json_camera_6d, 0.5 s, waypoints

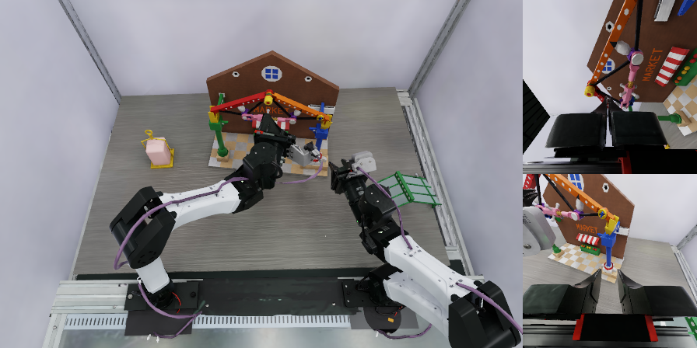R 211 -30 900, -26 -84 49, 97 -24 10, 30. L 16 -149 865, 25 -85 46, 4 48 87, 0. Camera 966, -2 -50 -87
{"right": {"position": [0.211, -0.030, 0.900], "rotation": [-0.030, -0.495, -0.868, 0.966, -0.238, 0.103], "gripper": 0.030}, "left": {"position": [0.016, -0.149, 0.865], "rotation": [0.969, 0.198, -0.150, 0.037, 0.483, 0.875], "gripper": 0.000}}

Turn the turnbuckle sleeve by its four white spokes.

{"right": {"position": [0.211, -0.030, 0.899], "rotation": [-0.029, -0.495, -0.869, 0.966, -0.238, 0.103], "gripper": 0.030}, "left": {"position": [0.018, -0.150, 0.874], "rotation": [0.968, 0.206, -0.144, 0.021, 0.503, 0.864], "gripper": 0.000}}
